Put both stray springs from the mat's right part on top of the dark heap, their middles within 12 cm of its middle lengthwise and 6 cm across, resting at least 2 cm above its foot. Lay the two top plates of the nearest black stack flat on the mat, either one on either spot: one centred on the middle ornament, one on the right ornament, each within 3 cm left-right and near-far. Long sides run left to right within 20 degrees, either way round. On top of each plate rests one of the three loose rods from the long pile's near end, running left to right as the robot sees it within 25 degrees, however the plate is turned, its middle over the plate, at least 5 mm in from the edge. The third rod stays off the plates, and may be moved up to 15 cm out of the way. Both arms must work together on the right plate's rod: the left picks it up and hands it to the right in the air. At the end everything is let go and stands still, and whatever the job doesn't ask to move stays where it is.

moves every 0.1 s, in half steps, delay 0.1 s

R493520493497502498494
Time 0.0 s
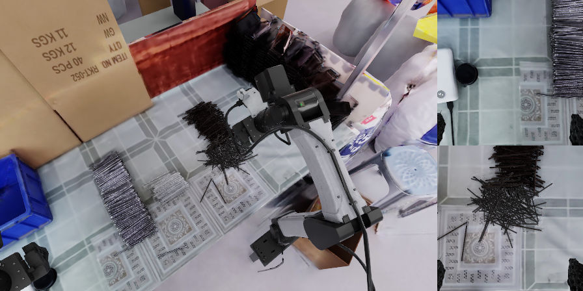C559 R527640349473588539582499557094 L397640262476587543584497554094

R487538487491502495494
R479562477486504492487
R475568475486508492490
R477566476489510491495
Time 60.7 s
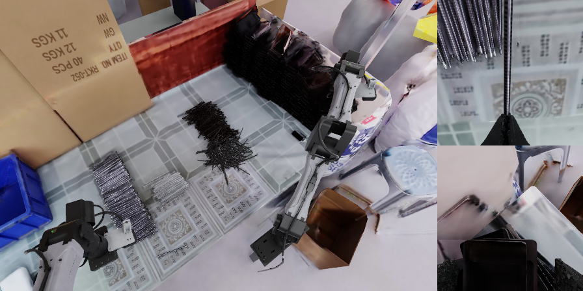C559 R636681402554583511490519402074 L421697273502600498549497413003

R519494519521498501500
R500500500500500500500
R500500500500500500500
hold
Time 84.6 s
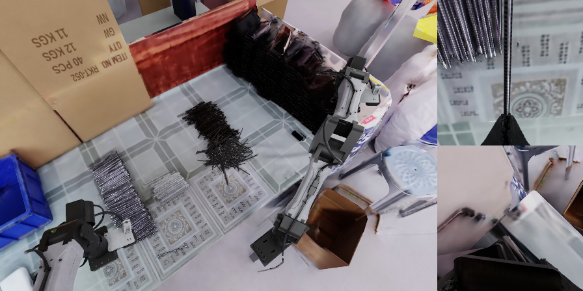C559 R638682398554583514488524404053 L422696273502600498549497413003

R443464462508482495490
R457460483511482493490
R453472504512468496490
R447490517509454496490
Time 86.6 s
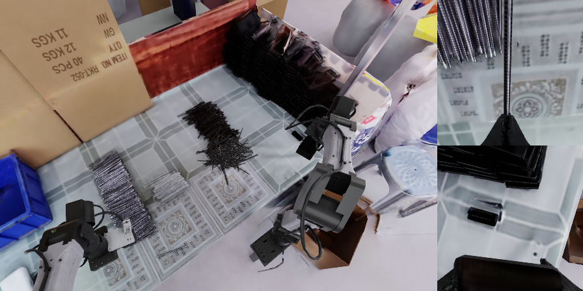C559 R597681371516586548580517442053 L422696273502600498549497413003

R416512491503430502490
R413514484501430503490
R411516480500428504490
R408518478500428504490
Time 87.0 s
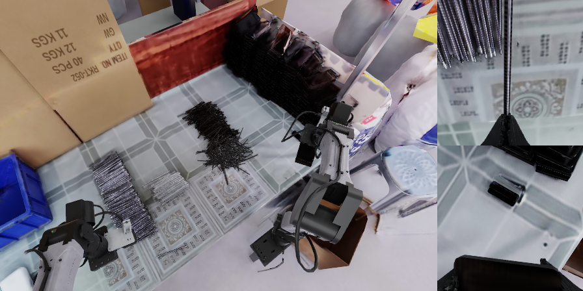C559 R588682367503586551594515469053 L422696273502600498549497413003

R407518475500430504490
R406518473499430506490
R409516472499430506490
R409516472499430506490
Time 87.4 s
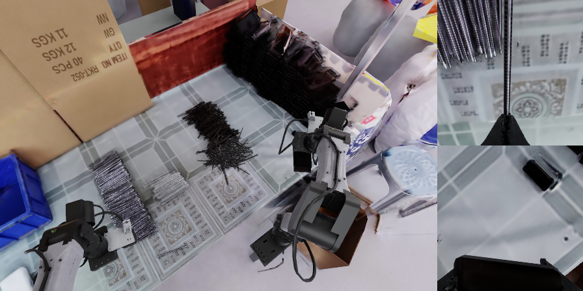C559 R579684363492587549599513493053 L422696273502600498549497413003

R407518468499430506490
R406516465499430506490
R407516464499430506490
R407514464497432508490
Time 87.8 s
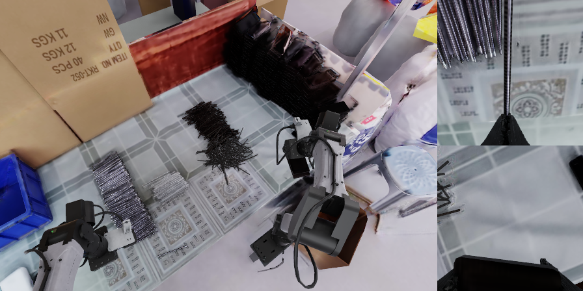C559 R568686358479588543596510526053 L422696273502600498549497413003

R408514462497432508490
R409514460497434508490
R410514459496434510490
R409512458496434510490
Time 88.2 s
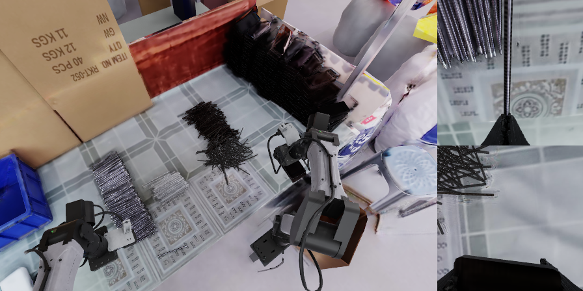C559 R559687353471589536585507552053 L422696273502600498549497413003

R410512456496434510490
R411512454496436510490
R412512452496436510490
R414512453495438511490
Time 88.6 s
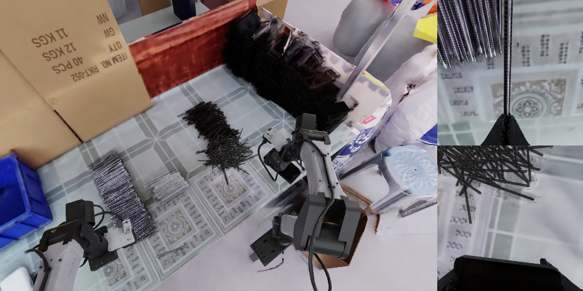C559 R548689349464590526566505575053 L422696273502600498549497413003

R414510453495438511490
R415510452494438510490
R414512449494438510490
R417514448492438509490
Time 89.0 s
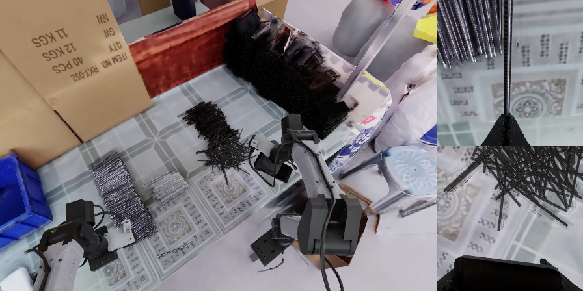C559 R539689345460590518545502589053 L422696273502600498549497413003

R419514448490440508490
R421516446488440509490
R422518447486440508490
R424516448487442506490
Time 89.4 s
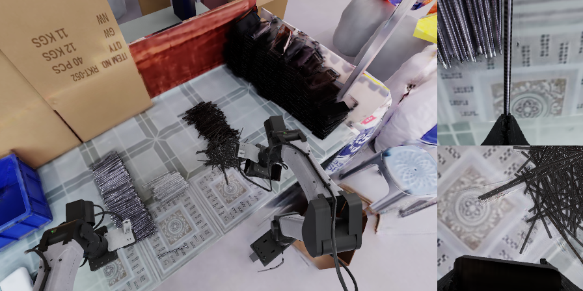C559 R528691338458591506514500599053 L422696273502600498549497413003

R423512450488442504490
R423506453490442505490
R426506456491442504490
R426506459491444504490
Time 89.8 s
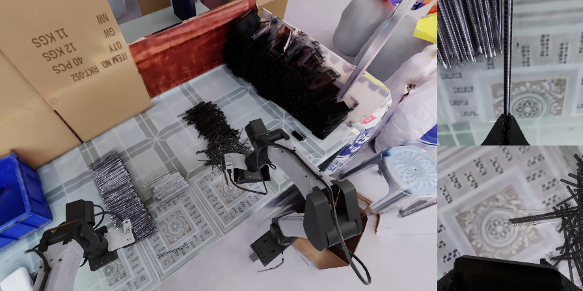C559 R518693332460591493485501599053 L422696273502600498549497413003

R435514460492450502490
R444520465490458501490
R454522472492466502490
R459518482493474503490
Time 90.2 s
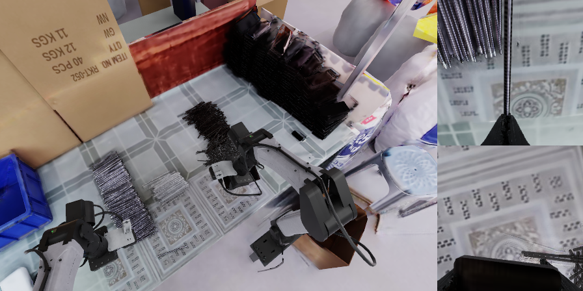C559 R511696326464592483464503593053 L422696273502600498549497413003

R464516490495480504490
R468518494495484504490
R471520494495488504490
R473522495495488504490
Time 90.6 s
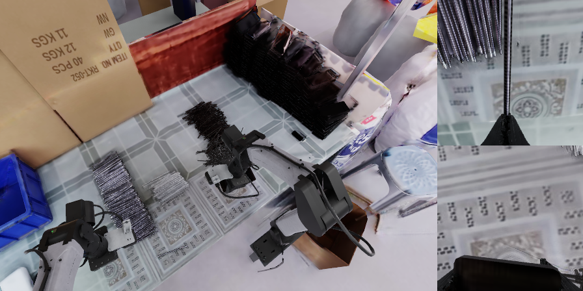C559 R508698326465592481458503591053 L422696273502600498549497413003

R475524491493488503490
R477528488492488502490
R481526486492490502490
R483520485492492502490
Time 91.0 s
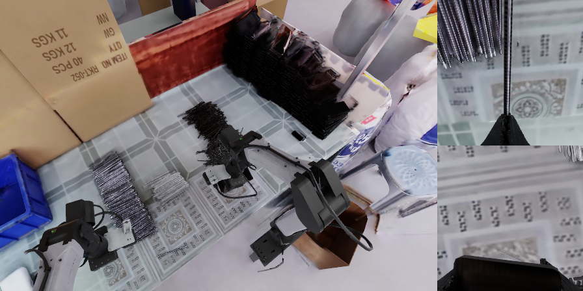C559 R506699326464592482456501590053 L422696273502600498549497413003

R487520483490494501490
R490518482490494501490
R490518482488494500490
R490518482488494500490
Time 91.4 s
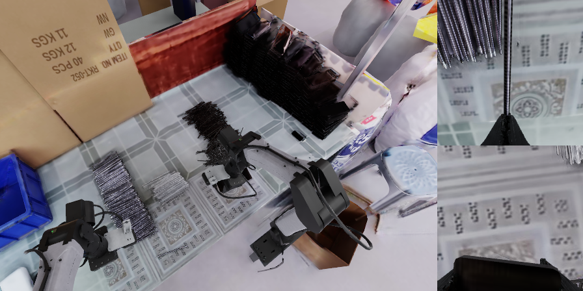C559 R506699326464592482456500590053 L422696273502600498549497413003

R490518482488494500490
R490516482488494500490
R490516482488494500490
R490516482488494500490
R490516482488494500490
R490516482488494500490
R491514485490494501490
R493506489493496503490
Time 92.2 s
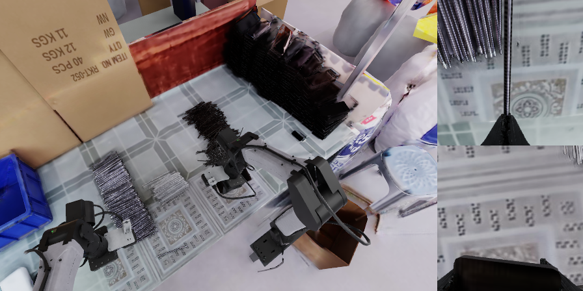C559 R505701325466592479454503589053 L422696273502600498549497413003

R494500491495498504490
R493498493495498504490
R493498493495498504490
R493498493495498504490
R493498493495500504490
R493498493495500504490
R494498494
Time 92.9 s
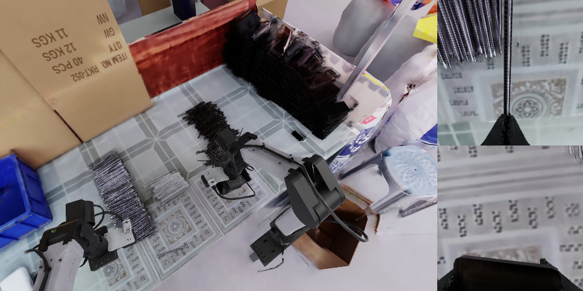C559 R505701325466592478454504589053 L422696273502600498549497413003

R494498494
R494498494
R494498494
R494498494
R496498495
R493510493
R491522492
R490536489
R487542490
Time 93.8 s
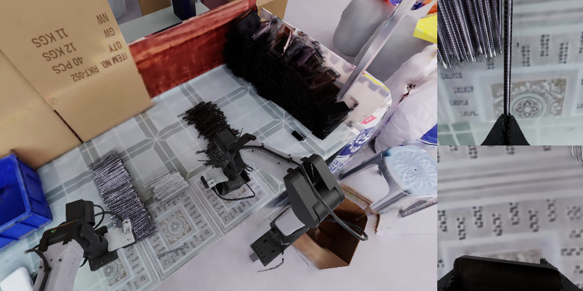C559 R505703324466592478453504588053 L422696273502600498549497413003

R485538493
R483532497
R487526499500504504490
R490522501500504504490
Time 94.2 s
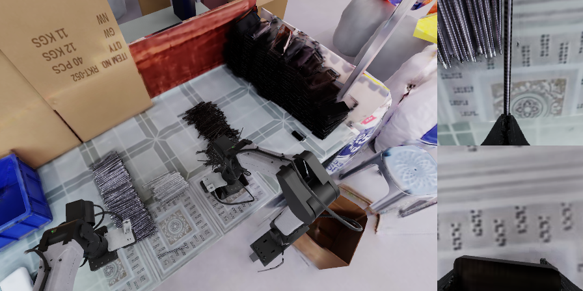C559 R504710323467592477452504587052 L422696273502600498549497413003

R493520500498504503490
R494520499498504503490
R495520497496504502490
R495520497496504502490
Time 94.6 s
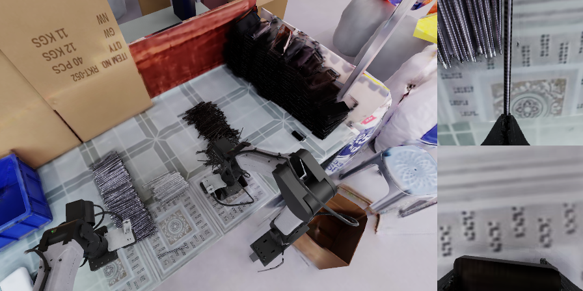C559 R504713323466592478451503587052 L422696273502600498549497413003

R494514499496504502490
R496512495496504502490
R499512494494504501528
R500512493496504500528
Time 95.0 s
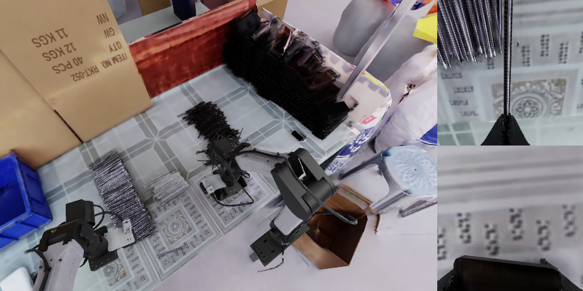C559 R503713324465591478451502587054 L422696273502600498549497413003

R503512492494504499524
R503512495495504497500
R504512493495504497500
R504510493495504497500
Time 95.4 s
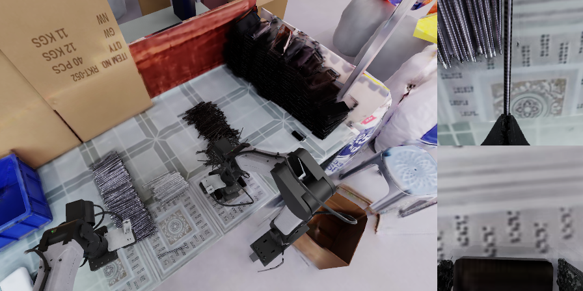C559 R502713324464591478451502587078 L422696273502600498549497413003

R504512493495504497500
R504512493495504497500
R506490494495504497500
R506470494495504497500
R513444498494506499500
R518418502494506501500
R540420515494508513500
R562436522490508520500
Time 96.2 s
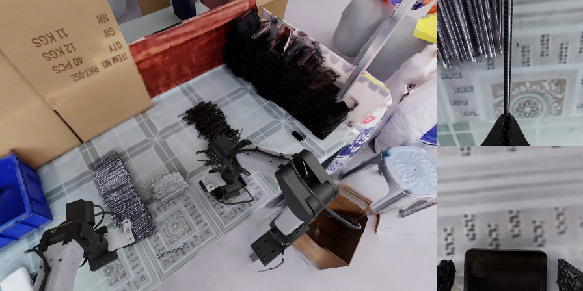C559 R504706325462590479453501588078 L422696273502600498549497413003

R561462512487506518500
R550470503486500519493
R539470498487496520493
R537470502489498521495
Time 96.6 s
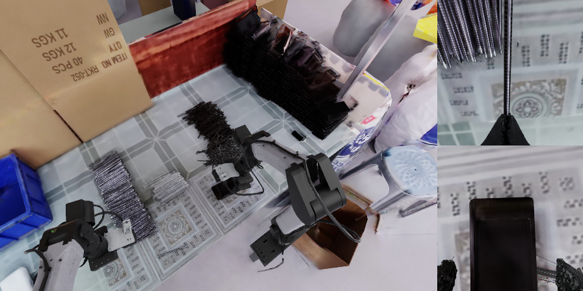C559 R513703330455586478457501590072 L422696273502600498549497413003

R533474504488498519500
R520478498491496515500
R517480496490498513500
R515480495490498513500
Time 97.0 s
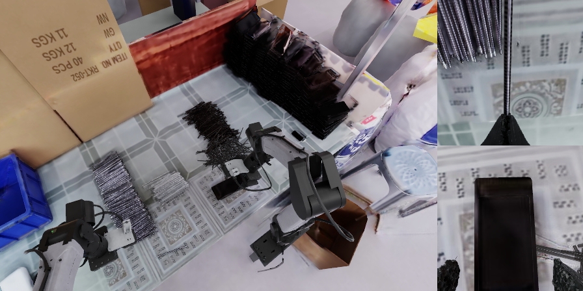C559 R518702332449583476456499590072 L422696273502600498549497413003

R515480498488502511500
R515480498488502511500
R514480497489502510500
R514480497489502510500
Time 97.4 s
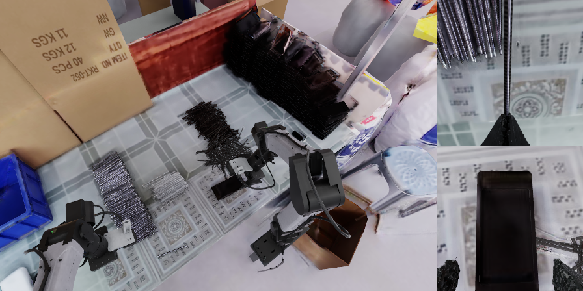C559 R521701333446581476456498590072 L422696273502600498549497413003

R509482494490502508500
R505482491489502507500
R502484489490502505500
R501484491488504504500
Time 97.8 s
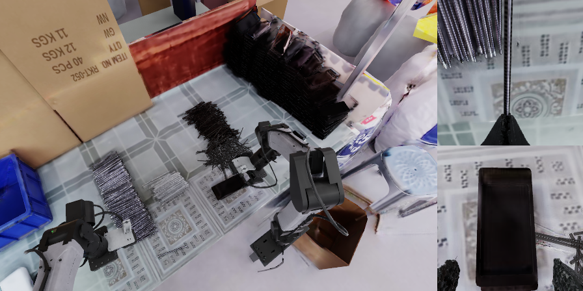C559 R522701333445580475456497590072 L422696273502600498549497413003

R501484491489504503500
R501484491489504503500
R501484491489504503500
R501484491489504503500
R501486491489504503500
R501486491489504503500
R501486491491504504500
R501486491491504504500
R501486491489504503500
R501486491489504503500
R501486491489504503500
R501486491491504504500
R501486491491504504500
R501488491491504504500
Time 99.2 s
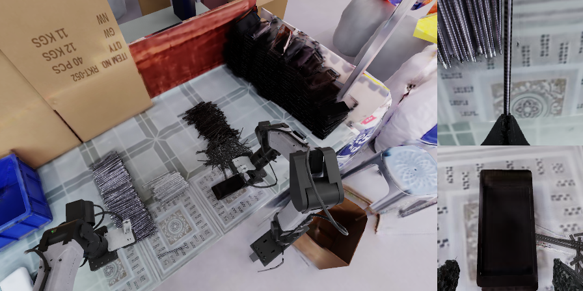C559 R522700333445579474456498590072 L422696273502600498549497413003

R503488492492504502500
R501488494492504502500
R501488494492504502500
R501490494492504502500
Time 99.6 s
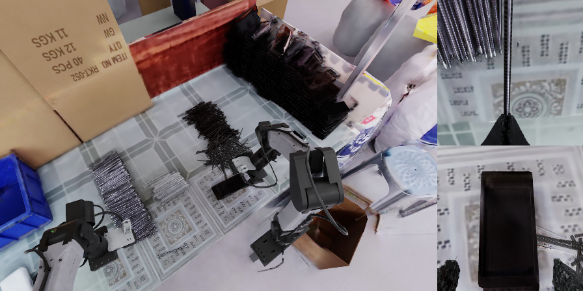C559 R522700333445579474456498590072 L422696273502600498549497413003

R501490494492504502500
R501490494492504502500
R501490494492504502500
R484500488492500502500
R469508481491498504500
R470508484492498502500
R466514483493498503500
R468520487
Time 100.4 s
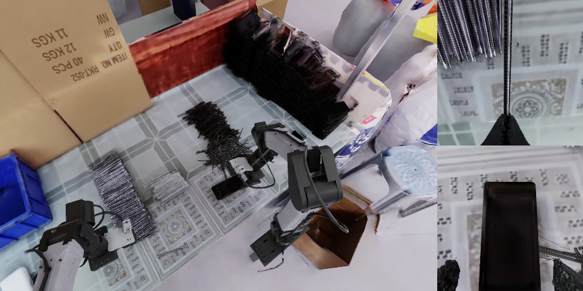C559 R518700331445578471454500589072 L422696273502600498549497413003

R471522487
R479526489
R485528493
R489530495
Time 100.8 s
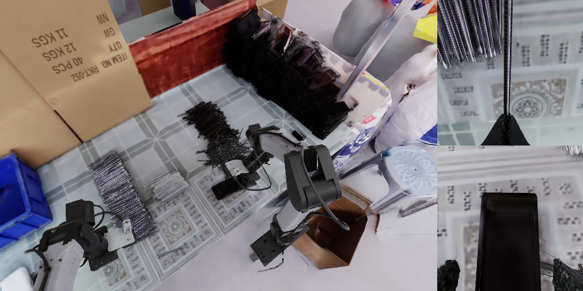C559 R515703330444577470453501588072 L422696273502600498549497413003

R491524495
R491522495
R491522495
R491526492
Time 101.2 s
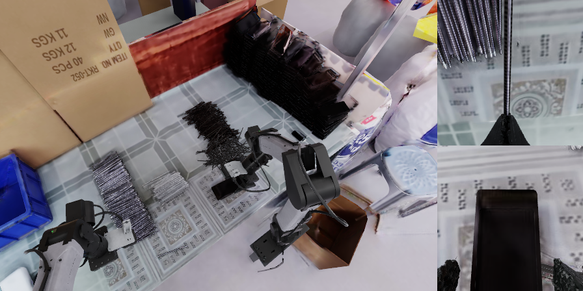C559 R515705330444577470454501589072 L422696273502600498549497413003

R491524492
R493518493
R493512496
R494510494
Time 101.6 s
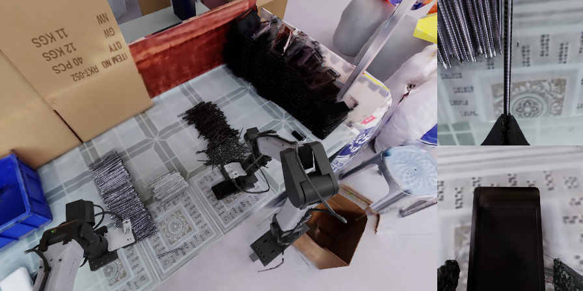C559 R514707330444577470454501589072 L422696273502600498549497413003

R495510492
R494510491
R495510490
R495510490
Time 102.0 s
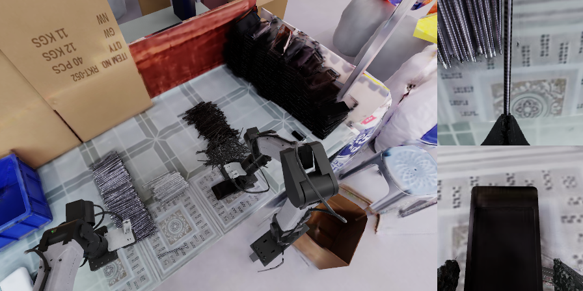C559 R514707330444578471454500589072 L422696273502600498549497413003

R496508491
R496508491
R496508491
R496508491
R496508491
R496508491
R495506492
R495504497
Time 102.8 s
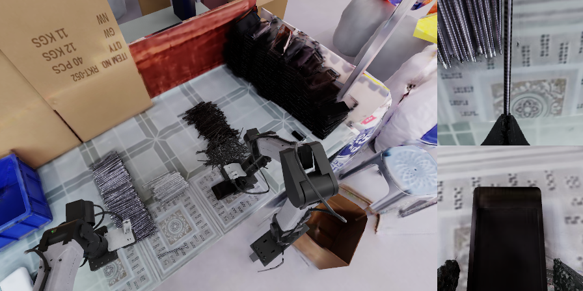C559 R514708329444577470454501589072 L422696273502600498549497413003

R496502500
R498502499
hold
hold
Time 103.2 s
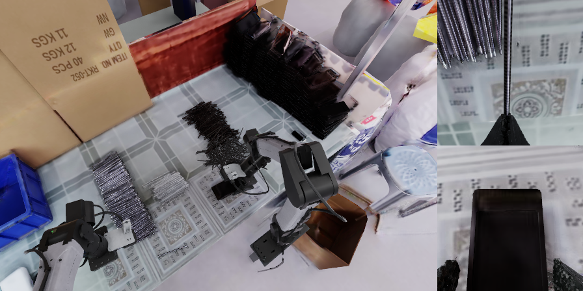C559 R514708329444577470454501589072 L422696273502600498549497413003

R500506500
R500508500
R500508500
R500504500
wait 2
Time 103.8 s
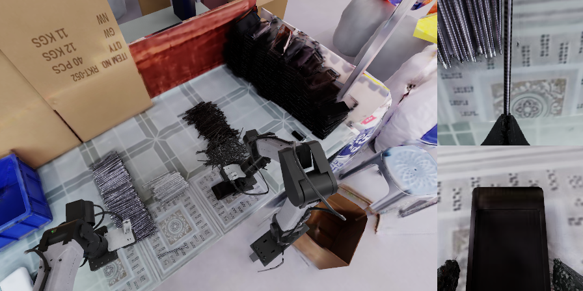C559 R514709329444577470454501589072 L422696273502600498549497413003

hold
R500502500500498500492
R500502500500498500492
R500500500500498500484
R500498500502498501484
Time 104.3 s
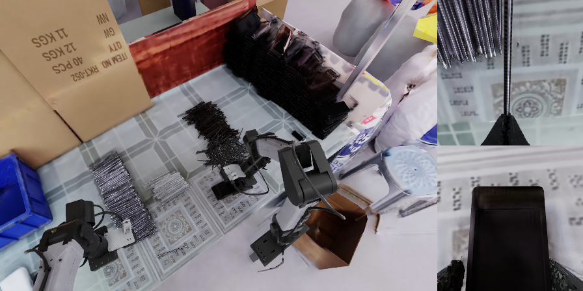C559 R514709329444577469454502589059 L422696273502600498549497413003

R500498500502498501484
R500498500502498501484
R500498500502498501492
R500498500502498501492
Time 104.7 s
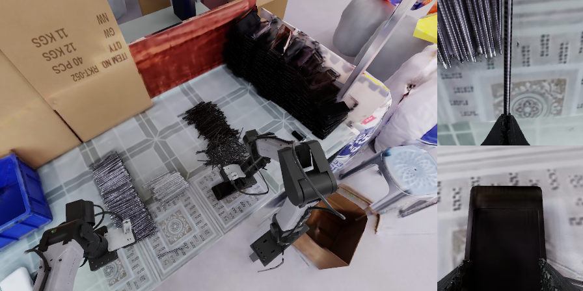C559 R514709329444577469454502589051 L422696273502600498549497413003

R500498500502498501492
hold
R495480497
R491460495
R476436482
R460414473
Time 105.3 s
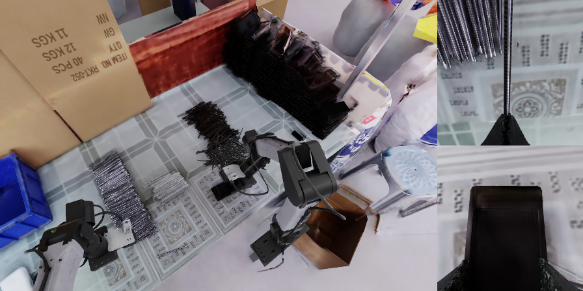C559 R513708328444577469453502588051 L422696273502600498549497413003

R442424464
R433444456496506500490
R432466453492510497490
R430478457494512499490
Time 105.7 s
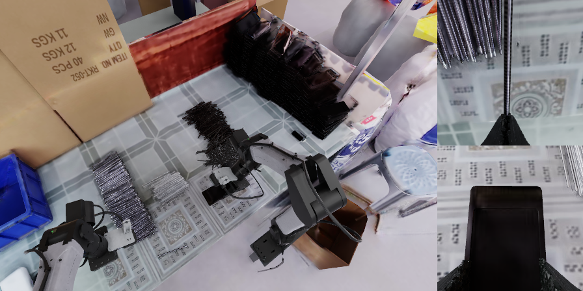C559 R504699321445577467448500586051 L422696273502600498549497413003

R427484462497514501490
R425486465501514503490
R421484472502516504490
R417482474505516503490
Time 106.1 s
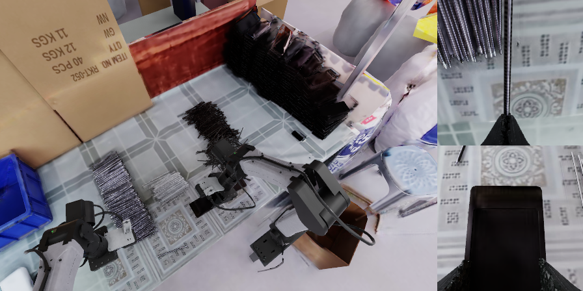C559 R492698309447576463447505585051 L422696273502600498549497413003

R417484479507516504490
R416486481510516504490
R415490485511518505490
R417492489511518505490
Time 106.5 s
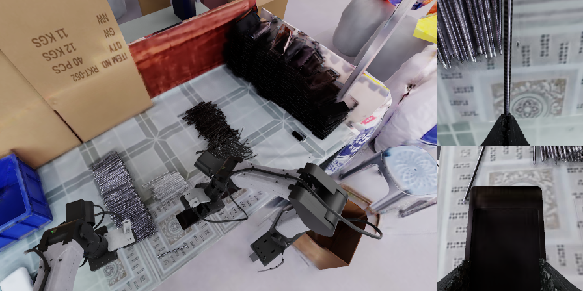C559 R482698299448576461447507584051 L422696273502600498549497413003

R436494508511518505490
R445506517511518505490
R449512522512516507490
R449516518512512507490
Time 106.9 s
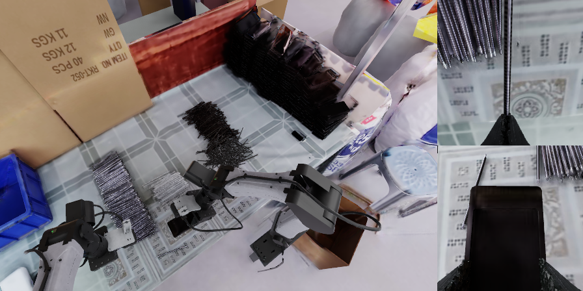C559 R476700296448577463449508586051 L422696273502600498549497413003

R454516517512510507490
R462512519512510507490
R467510519512510507490
R471510520509510508490
